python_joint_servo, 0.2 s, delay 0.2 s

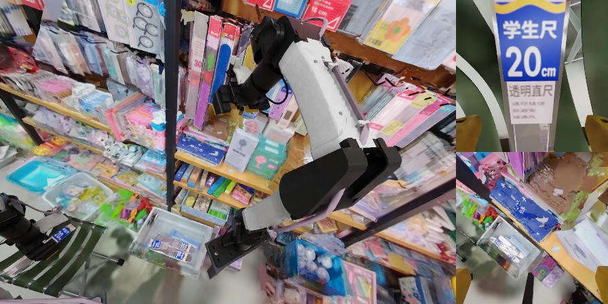R joints -13 77 97 -83 -6 -10, 279 -273 307, 47 1 -88, -1 -100 -1, 94. L joints 20 151 69 -10 0 76, 316 348 -223, -3 -1 -100, -83 -56 3, 79. Camera -73 3 563, 54 -47 -69, -45 -86 23
right.servo_j([-0.224, 1.348, 1.696, -1.444, -0.108, -0.178])
right.gripper.move(0.094)
left.servo_j([0.345, 2.627, 1.199, -0.171, 0.004, 1.330])
left.gripper.move(0.079)

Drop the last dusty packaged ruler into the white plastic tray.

left.servo_j([0.347, 2.670, 1.220, -0.144, 0.002, 1.335])
left.gripper.move(0.080)
